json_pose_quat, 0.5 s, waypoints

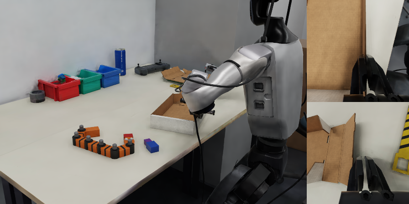R 321 -199 31, 61 42 -67, 32 -91 -27, 6. L 194 65 39, 19 -61 -77, -96 -29 0, 2. Camera -319 966 478, 58 -73 -35, -78 -62 0
{"right": {"position": [0.321, -0.199, 0.031], "rotation": [0.192, -0.908, -0.103, -0.357], "gripper": 0.006}, "left": {"position": [0.194, 0.065, 0.039], "rotation": [0.203, 0.755, -0.559, 0.275], "gripper": 0.002}}

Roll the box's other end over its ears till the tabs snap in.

{"right": {"position": [0.315, -0.182, 0.035], "rotation": [0.321, -0.883, -0.011, -0.342], "gripper": 0.027}, "left": {"rotation": [0.204, 0.756, -0.559, 0.273], "gripper": 0.000}}
